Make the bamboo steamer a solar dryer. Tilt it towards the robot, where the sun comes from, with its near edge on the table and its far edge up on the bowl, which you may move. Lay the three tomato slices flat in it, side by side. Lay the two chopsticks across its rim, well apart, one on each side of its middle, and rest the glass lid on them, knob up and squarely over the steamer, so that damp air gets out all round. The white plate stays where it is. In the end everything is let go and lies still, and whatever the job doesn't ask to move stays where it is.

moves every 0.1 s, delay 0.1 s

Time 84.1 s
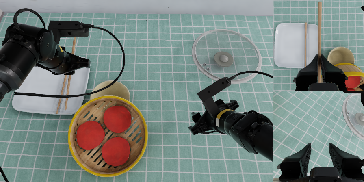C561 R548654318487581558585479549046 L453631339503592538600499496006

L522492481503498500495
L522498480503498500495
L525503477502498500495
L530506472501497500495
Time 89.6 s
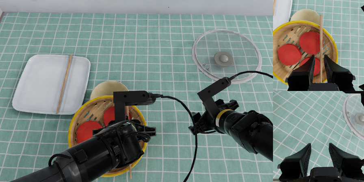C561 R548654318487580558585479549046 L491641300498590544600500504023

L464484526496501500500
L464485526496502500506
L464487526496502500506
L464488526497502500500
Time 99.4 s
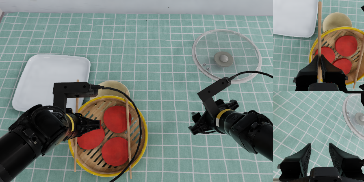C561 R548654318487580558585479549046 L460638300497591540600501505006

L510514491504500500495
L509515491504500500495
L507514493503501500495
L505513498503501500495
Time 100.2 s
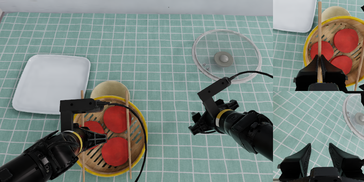C561 R548654318487580558585479549046 L463644296497589545600500507006

L501514503
L501511502
L501509501
L501508501
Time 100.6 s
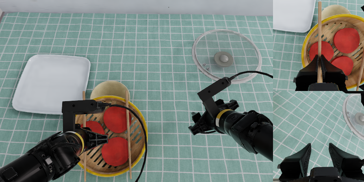C561 R548654318487580558585479549046 L464646296498589546600499507006

L500508501
L500507501
L500507500
L501506500
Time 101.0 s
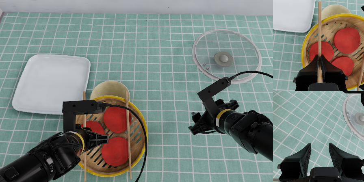C561 R548654318487580558585479549046 L464647296497589546600500506006

L500504500
hold
hold
hold
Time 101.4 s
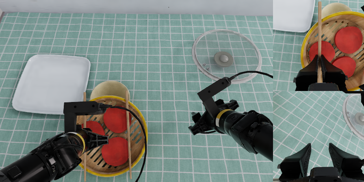C561 R548654318487580558585479549046 L464648297497589546600501506006

hold
L500500500500500500519
L500500500500500500519
L501500500500500500514
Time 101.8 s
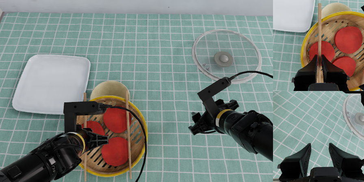C561 R548654318487580558585479549046 L464648297497589546600501506015

hold
hold
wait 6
R503500504503495497500 L502485497501503499505
R506500508506491495500 L505470493502506498505
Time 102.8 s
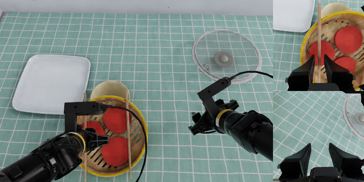C561 R548654318487580558585479549046 L464648297497589545600501506023

R508500510507489494500 L506464492502507497500
R511501511508487491500 L510460491502512495509
R514502513509485489500 L513459492503516492509
R511504509506489492500 L511470494503513494505
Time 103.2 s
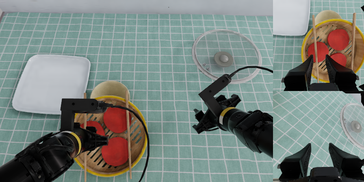C561 R550653322485576563577470556046 L467638295505587548600497495033

R512504509507488490500 L512470495504515493509
R515504510508488489500 L513467496504517491509
R519503513510486486500 L517459496506521489513
R521502514511486484500 L520455496507523488509
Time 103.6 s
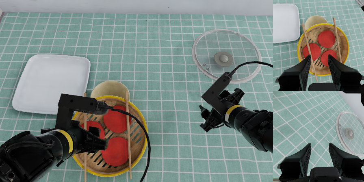C561 R554652325484572567566457562046 L471629293520585548597490477045

R522501513512487483500 L521455496508523488513
R523501513512489482500 L521454496508524488509
R526500513511490482500 L520454494507524488513
R527500513511491481500 L520455493507524488509
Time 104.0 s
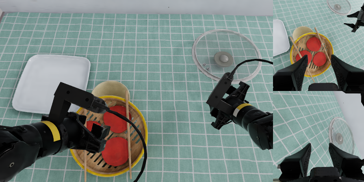C561 R561651330485566574546439564046 L477616293542578546586481453061

R528499511510492481500 L520455492507524488513
R526500509509492481500 L519457492506523489509
R521501506506495486500 L515467493505517491505
R520502505506496487500 L510481494502510494500
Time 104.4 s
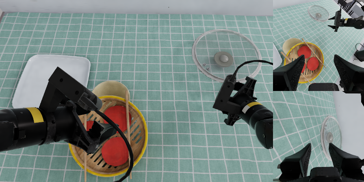C561 R569649334490560580526424560046 L482603292561569538570476432075

R520502505505497487500 L505491496500505497500
R521502505505497487500 L503495498500502498500
R515502503503499491500 L502496499
R513503501502499493500 L502496499
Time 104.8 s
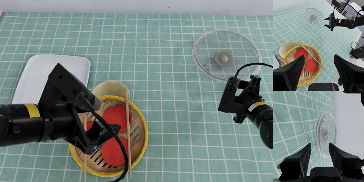C561 R574648336494556583512418556046 L484601291565567535565475429075

R512504500502499494500 L502496499
R513504500502499494500 L501496499
R512504501502499493500 L501497499
R511503501501499493500 L500498499
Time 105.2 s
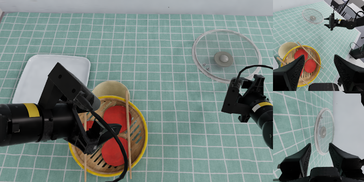C561 R577647336497554584508416554046 L484601291566566535565474428075

R511503501501499493500
R510504500501500494500
R507504500500500497500
R505505499
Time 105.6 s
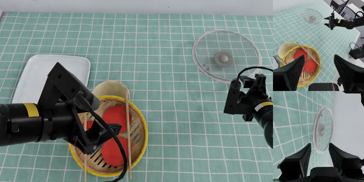C561 R580646337499552585499415552046 L484600291566566535564473428075

R504506498
R503506498
R502506498
R501505499
